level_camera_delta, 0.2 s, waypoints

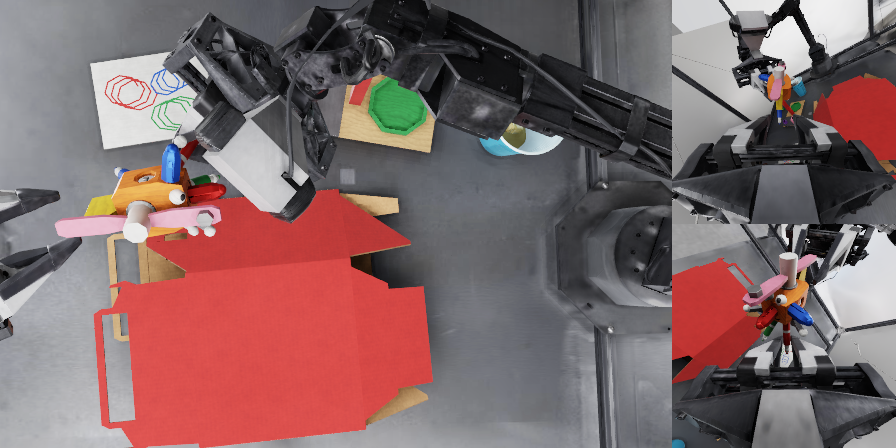R -90 568 101, -69 68 -26, -67 -46 58, 12. L -196 553 31, 91 19 37, 21 56 -80, 39. Camera 867, 7 100 6, 100 -7 0

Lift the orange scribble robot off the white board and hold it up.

R499510504500501498488 L501493499500500498499
